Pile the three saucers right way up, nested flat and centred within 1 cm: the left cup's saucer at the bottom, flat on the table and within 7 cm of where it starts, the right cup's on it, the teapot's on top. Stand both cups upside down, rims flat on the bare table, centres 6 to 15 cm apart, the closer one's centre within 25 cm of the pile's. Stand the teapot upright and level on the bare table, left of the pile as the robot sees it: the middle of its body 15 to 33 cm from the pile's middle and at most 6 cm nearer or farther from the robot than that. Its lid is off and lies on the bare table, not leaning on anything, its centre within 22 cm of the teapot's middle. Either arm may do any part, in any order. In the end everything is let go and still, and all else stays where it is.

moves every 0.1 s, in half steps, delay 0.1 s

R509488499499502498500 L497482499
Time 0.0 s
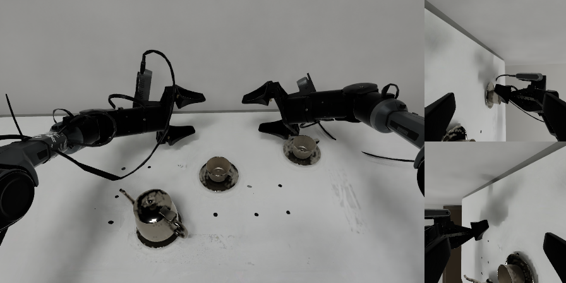C547 R522609373416540537545589504099 L490609374588524542527404499100

R518476499499502494500 L494466501
R536474490495508475500 L486438488506506506500
R550474482493512457500 L479410477512512512500
R562492475489520439482 L465430442526530528500
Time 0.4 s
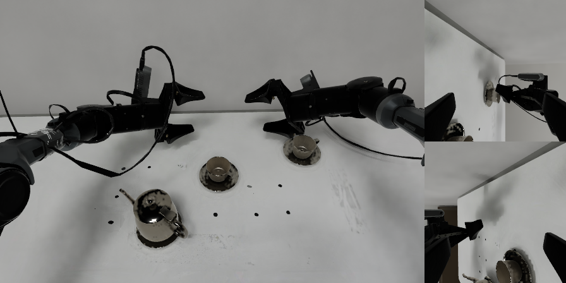C547 R525607371420548537552586501099 L489606373588526540530404499100

R570512472486524427482 L456464407537546543500
R569528468484528419492 L449498379547562556500
R568534466483528417500 L444514368553570561500
R570532465483528417500 L441516363555574565500
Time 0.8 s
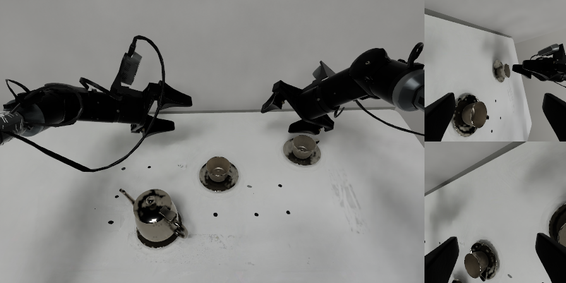C547 R536609366451578538581557486082 L480600360587541526548417471100

R573528466486528418500 L440514361555574565500
R566522470487522428500 L441512363555574565500
R557514475489520439500 L439514364555574565500
R538504486495512461500 L440514368554574563500
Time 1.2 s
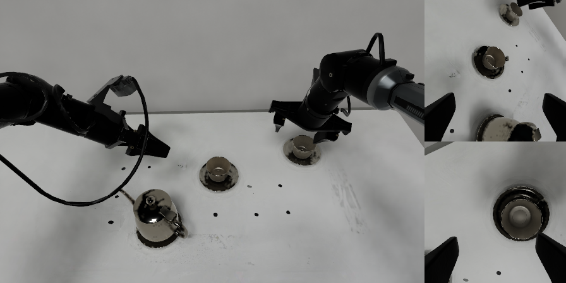C547 R547614360495594534595515471082 L469602338574567508552451430100

R522502494497508476500 L441514374554572563500
R509500499498504489500 L451512399546560554500
L459510420540550544500
L474506453525532527500
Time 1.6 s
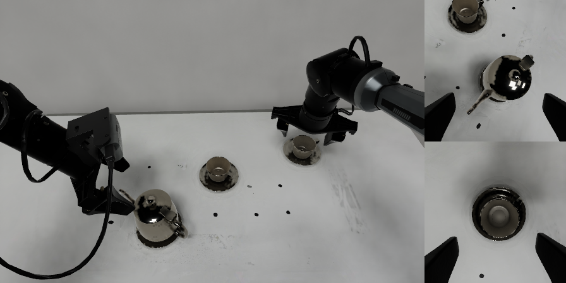C547 R551615358509595531594502467082 L459604317551586504529488405100

R497498502 L486502476516518516500
R497498502 L498498492509508507500
L502498496504504502500
L503498498
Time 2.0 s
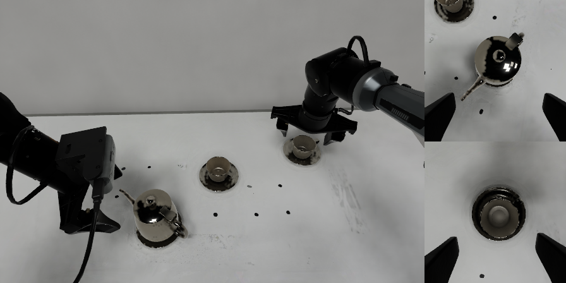C547 R550615359510595531594501467082 L456604313543590507520498402100

L503498498
L503498498
L504498500
L503498498
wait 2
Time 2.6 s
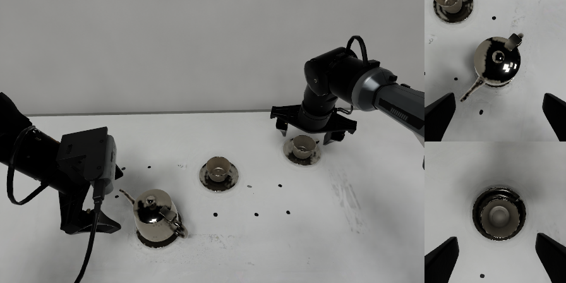C547 R550615359510595531594501467082 L456604313543590507519498402100

hold
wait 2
R505508504500502500500 L508506505502504499500
R509516507500504500500 L516514507502506499500
R514538515500512500500 L529530513500512500500
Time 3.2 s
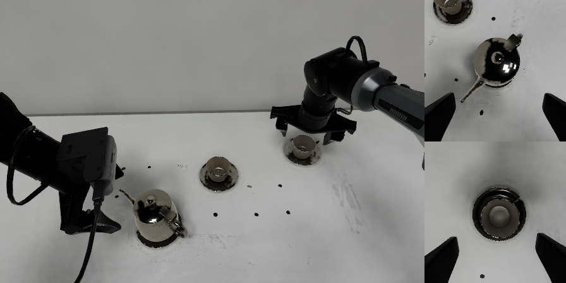C547 R550616359510595531594501466082 L457604313543590507517500401100

R520556525501518502500 L541546517498514501500
R520562530503520501500 L548564518499512498500
R521562532503520501500 L548574518501506497500
R518542526504516502500 L544576515
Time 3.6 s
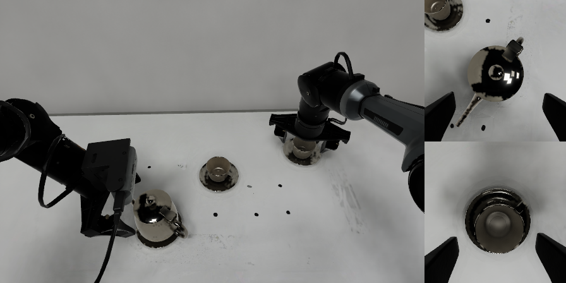C547 R552625361513595528591500459082 L463612314543590503509499400100

R514526520505512501500 L541578510
R509510515505506501500 L529560506
R507500512 L521544504
R505498509 L513524502
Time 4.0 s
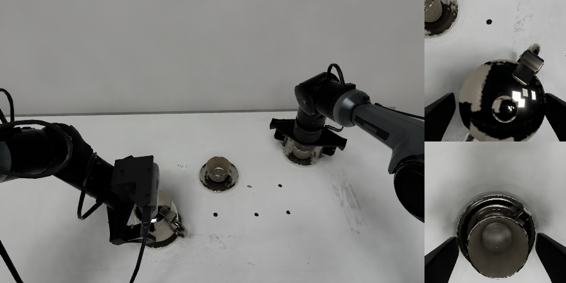C547 R553630363515595528588500453082 L469623316543590504509501400100

R505498509 L507514500
R507498508503500501460 L504510500
R507496508503500501460 L502508499
R506498506503500501471 L503508498
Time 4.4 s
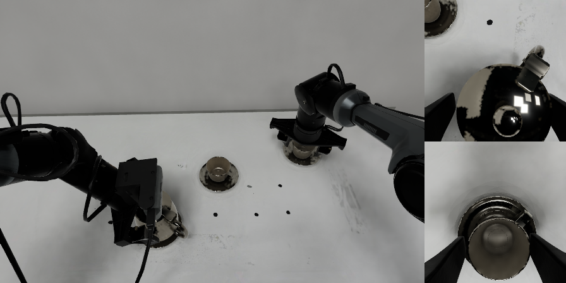C547 R553630364515595529588500453061 L469624316543590505509501400100

R502498503501500502484 L503508498
R501498502500500500484 L502508499
R500500500500500500484 L500504500
L500502500500500500464
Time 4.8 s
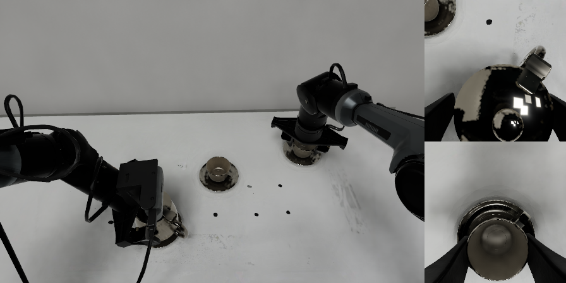C547 R554630364515594530588501453055 L470625316544590504509500400100

L500500500500500500464
L500500500500500500479
L500500500500500500483
L500500500500500500483
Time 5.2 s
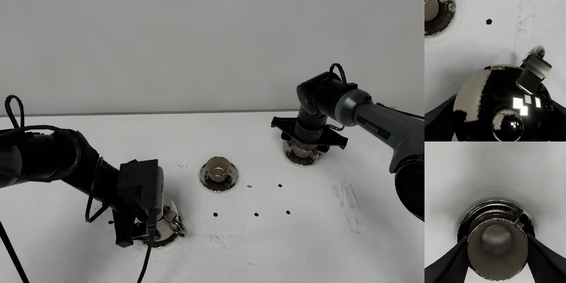C547 R554630364515594530588501453055 L470625316544590504509500400082

L500500500500500500483
R499496498
R499494498
R498462497 L500494500
R497428495499500503490 L500488500
R477402481503492517490 L500448500
R454390467506486534490 L499410498
R422388449511476557490 L489406509500488500490
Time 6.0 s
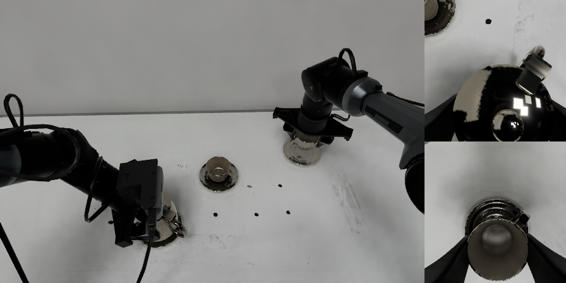C547 R552617362508595531589507456055 L469622316543590502509498400082

R401390436514470571490 L479420520502474499490
R390388429515468580490 L455452538502446499490
R384382427517466583490 L434474554502424499490
R381378427518466585490 L419484567503406498490
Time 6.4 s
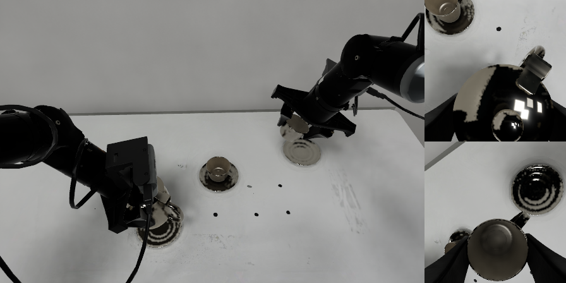C547 R538601352469589535586542469055 L466614318542590508526497404082

R383376426518466585490 L413486576506396499490
R383374426518466585490 L411484577506394499490
R383372421518466585490 L412482579509394499490
R393380422515468580490 L414482575509398499490
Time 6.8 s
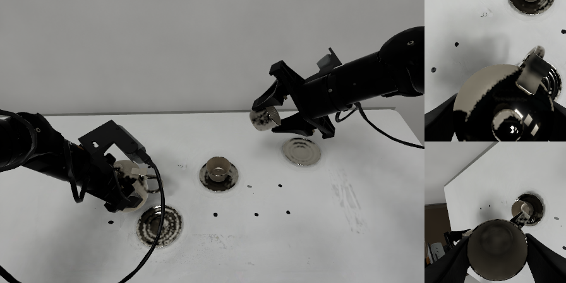C547 R520581341427560533560579489055 L453616327530591528574497433082

R403388428514470573490 L418482573509402499490
R428416445510476555490 L434494561509424499490
R450438460508482540490 L450506553511444498490
R473464474504490523490 L472522538511470498490
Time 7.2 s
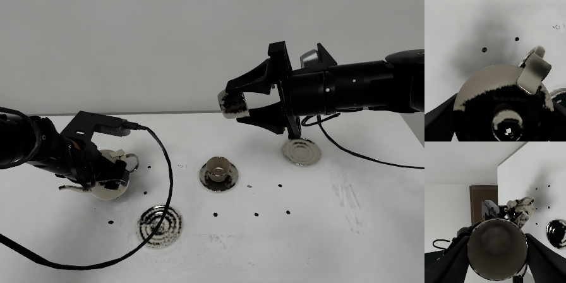C547 R506567332408528526530596500055 L442618335511592538597498477082

R485480483503494512490 L485532530512486500490
R492486486501496506490 L491528524510494501490
R493486488501496506490 L493524520510498501490
R493488488501496506490 L495508519509498499490
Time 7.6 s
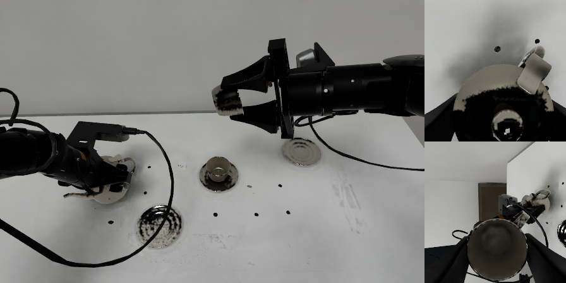C547 R505565331406524525525597502055 L440626337507592540599499486082

R493488488500496504490 L497498518509500499490
R494490490 L496498512505500501490
R496492493 L493496509
R498496497 L495496508
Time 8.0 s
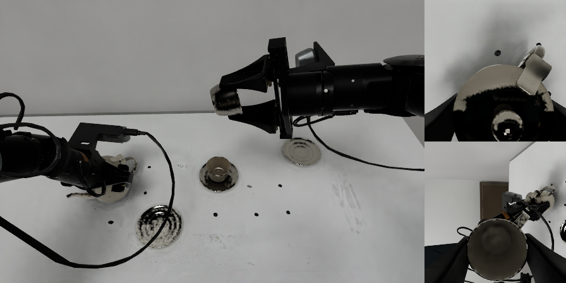C547 R504563330405522523523597503055 L440626338507590542599499486082

L494496506
L494496506
L494498506
L496498505
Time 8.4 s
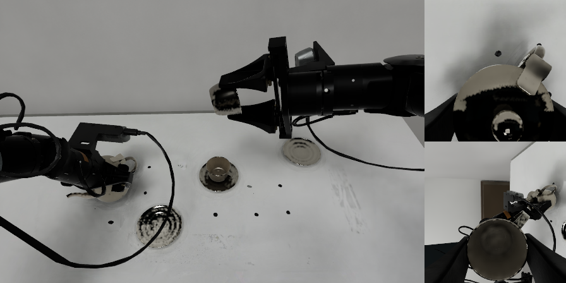C547 R504563330405522523523597503055 L440626338507590542599499486082

L498498504
hold
hold
hold
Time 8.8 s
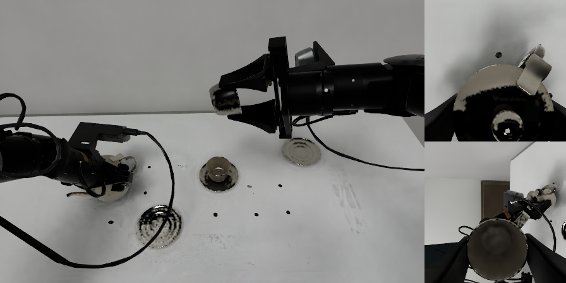C547 R504563330405522523523597503055 L439626339507590543599499485082

L498498501502500499518
L500498500502500499518
L500498500500500500513
hold
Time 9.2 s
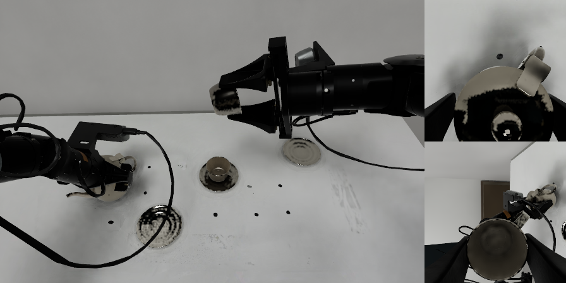C547 R504563330405521523523597503055 L439626339507590544599499486098

hold
hold
hold
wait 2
L500480488
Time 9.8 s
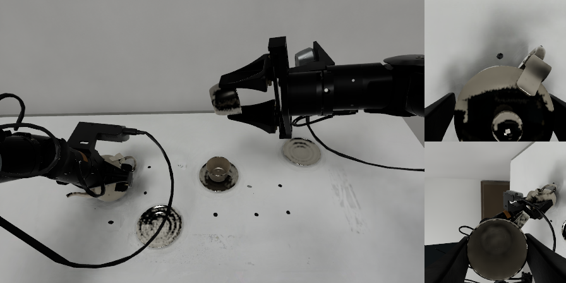C547 R504563330405521523523597503055 L439626339507590544599499486099

L498460480
L497426464
L496404451
L506414448494492490500
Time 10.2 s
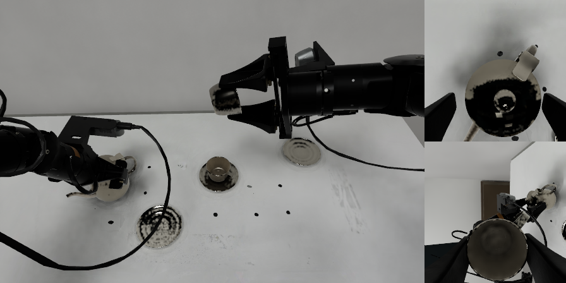C547 R504563330405521523523597503055 L438618336507590544599500486099

L518436452490484480500
L544470460478464460479
L564490466470448443479
L582492474463436431490
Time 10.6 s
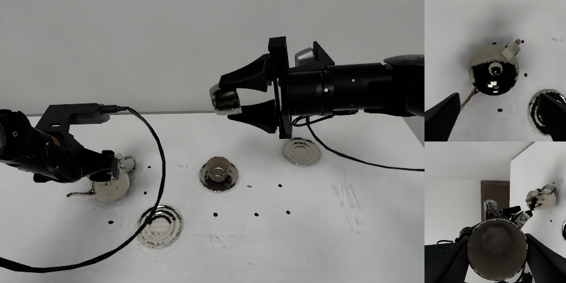C547 R504563330405521523523597503055 L441608329513591539599487499084

L594488478458434427500
L604480482455436425500
L608472482451440422500
L610458485448444421500
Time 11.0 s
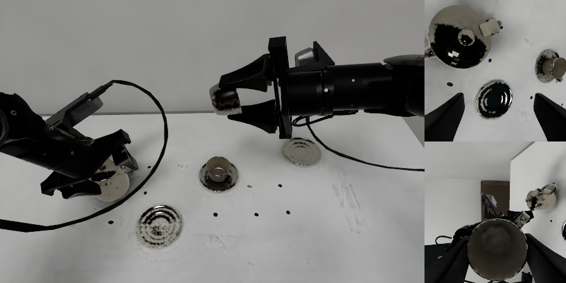C547 R504563330405521523523597503055 L455605325536589528580455540079

L610448490446448422500
L606434495445452424500
L606424497444456422500
L600410500441462421500
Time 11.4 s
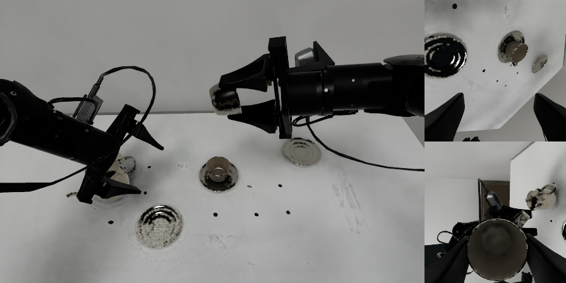C547 R504563330405521523523597503055 L472596324564574521540445574079

L595400503441466421500
L585388505441472421500
L577382508443478420500
L561386508449484426500
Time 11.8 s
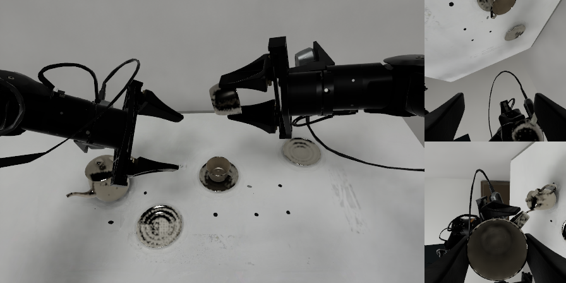C547 R504563330405521523523597503055 L486580326586547518501463593079

L547392509453490433500
L532422507467496452500
L523450503479500468500
L513476499488500484500
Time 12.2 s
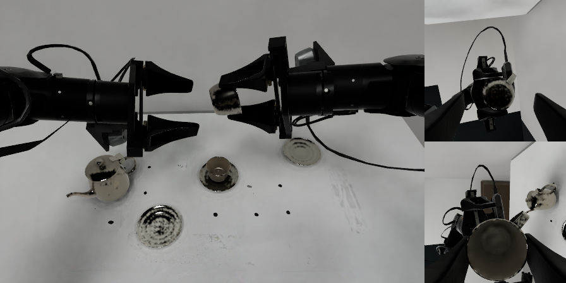C547 R504563330405521523523597503055 L493563329596520518485488598079

L510488497492502491500
L510494497494502494500
L510496497497502495500
L510496497497502495500
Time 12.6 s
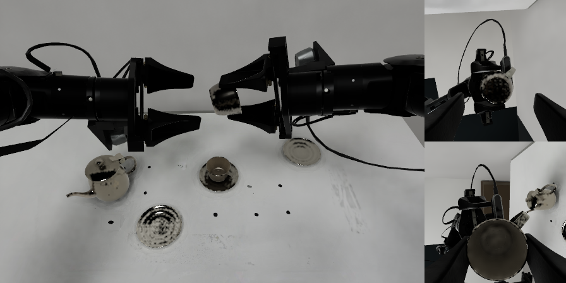C547 R504563330405521523523597503055 L493563329597518518484490598079

L508496498497502495500
L505498497
L503500498
hold
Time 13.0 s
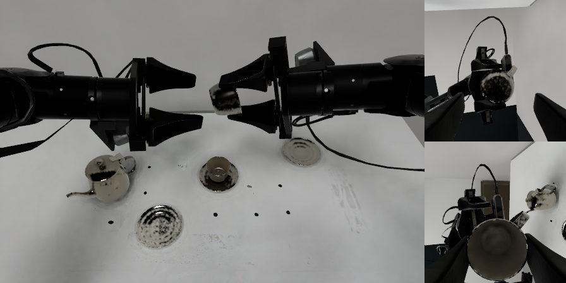C547 R504563330405521523523597503055 L494562328597517517484491598079

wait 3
L508500502
L515498502
L539498507
L557496513
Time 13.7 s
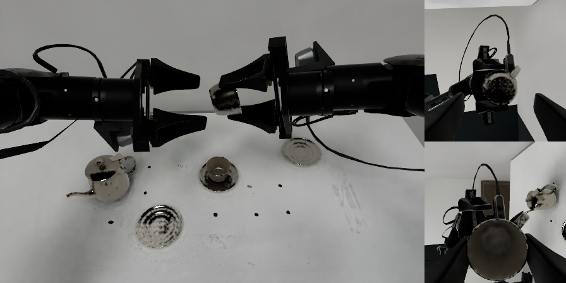C547 R504563330405521523523597503055 L497562328598516515486492599079

L557498517
L548498518
L525498515
L511500514
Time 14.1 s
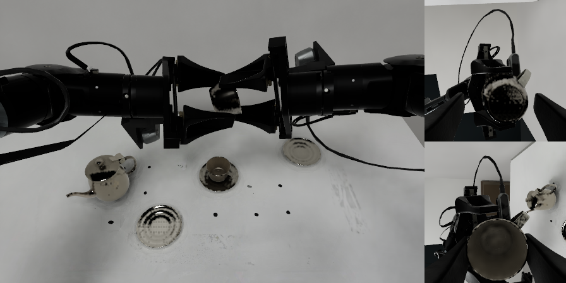C547 R504563330405521523523597503055 L505562328598516514487492599079

L503500512
L500500512
L499500510501496502460
L498500508501496502460
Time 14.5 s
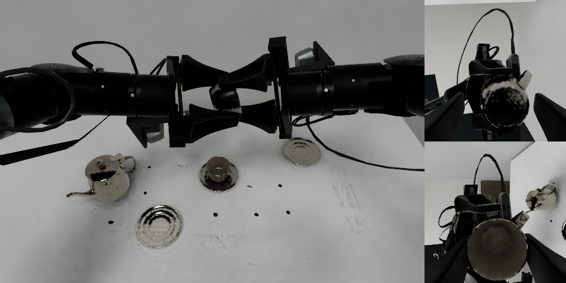C547 R504563330405521523523597503055 L506562329598516514487492599071

L498500508501496502471
L499500503501500502481
L499500503501500502481
L499502503500500500481
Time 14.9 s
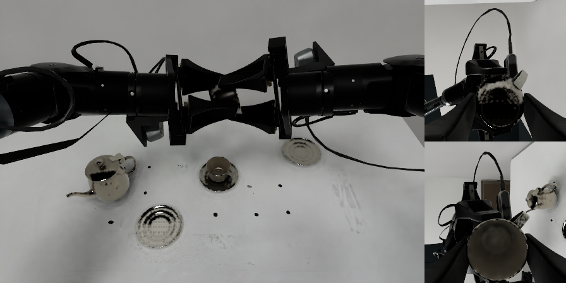C547 R504563329405521523522597503055 L506561330597516516486492599053

hold
hold
R501500502500500500522
R501500502500500500522
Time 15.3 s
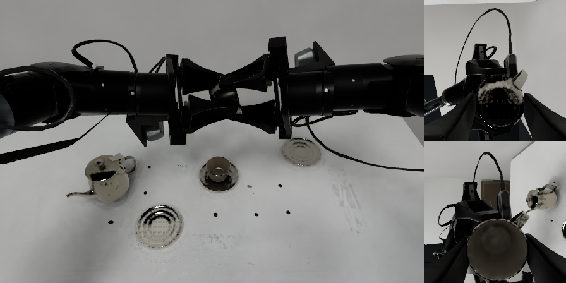C547 R504563329405521523523597503061 L506562330597516515486492599053

R501500502500500500515
hold
L499496498
L500496500
L500496500
L500496500
hold
R521496499 L499498498503500501490
R544492499 L500500496
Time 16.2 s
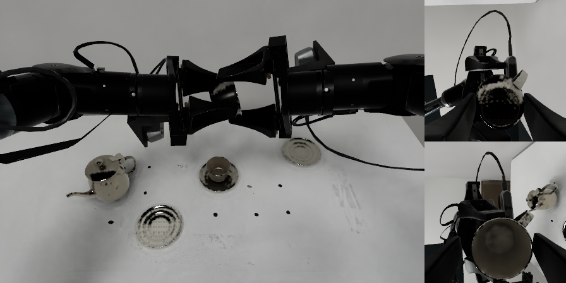C547 R504563330405521523522597503075 L506562330597516515486492599053

R552492497 L499520479512506516490
R550490493 L498540462522512529490
R529496490500498500506 L494566436537522546490
R513500487499498498506 L490584417546530557490
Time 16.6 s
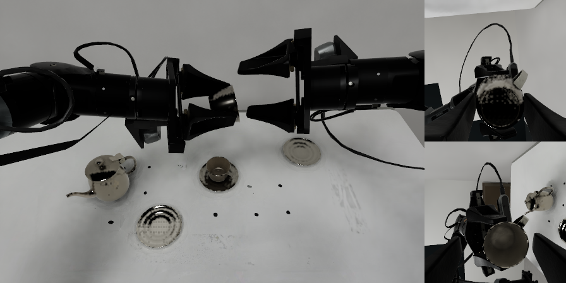C547 R511561331405520524522598503077 L506565327596524513490485598053

R505504490 L482592413553538561490
R501506490 L476594417556542562490
R499506491 L469592425559548560490
R499506491 L466588432560552557490
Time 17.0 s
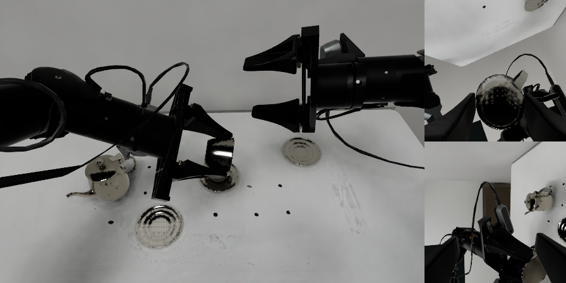C547 R513560330405520524522598503081 L503579313586551504520459589053

R500506493 L466586443563556555490
R501504495 L466582451562558554490
R498502497 L469580465563562551490
R496502498 L474578472565566550490
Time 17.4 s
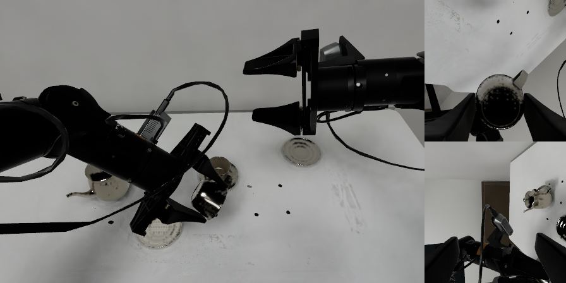C547 R513561329405521523522597502081 L497594302565576500563446555053

R491526505503500482500 L481574484566572547490
R488548512507498465500 L486570492564574545490
R482582525511500440500 L496568505563578544490
R479610538514500422500 L503572510561580543490
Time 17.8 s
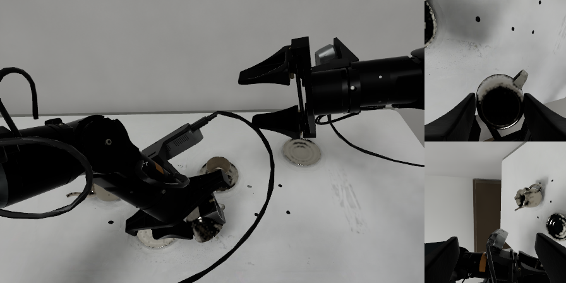C547 R511565329408532522533594505081 L495604300548587505587451512053

R478630546516502411500 L515572517560582541490
R480636549516502406500 L521568520560584541490
R481634551518502405500 L529574522557582536490
R483630552521502406500 L535578523552578532490
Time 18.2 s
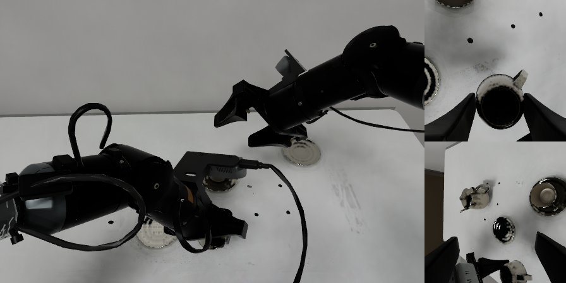C547 R507586333433571521574566513081 L498615302533593515588476459053

R483624550521504410500 L528582520539558523490
R482618548521502415500 L520584514528542516490
R487590540516502434500 L510570508515524510490
R492566530512502451500 L505554504508512505490
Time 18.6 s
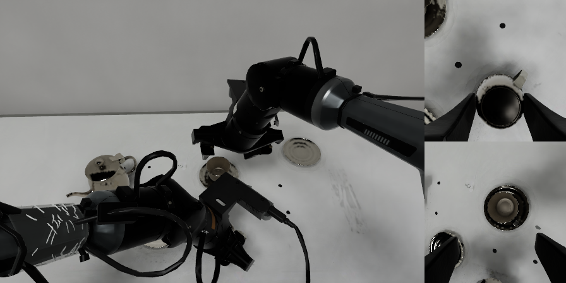C547 R504608339476593528596519519081 L502627305528593524572496431053

R495534519509502472500 L503532501505508501490
R498512515506502487500 L502520499505506501490
R498502513504500495500 L501512497504506502490
R495498510 L499510498
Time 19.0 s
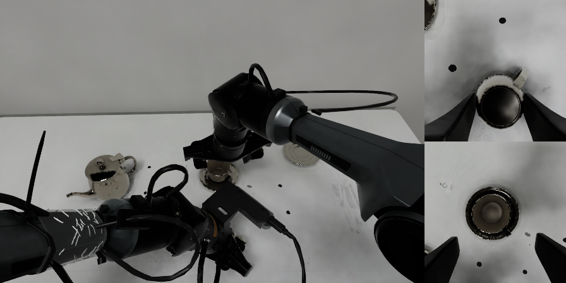C547 R504614341493595530598502519081 L502632305528593525571498429053

R493500509 L498508497
R493500509 L500508496
R494500506 L501508497
R495500503 L501506497
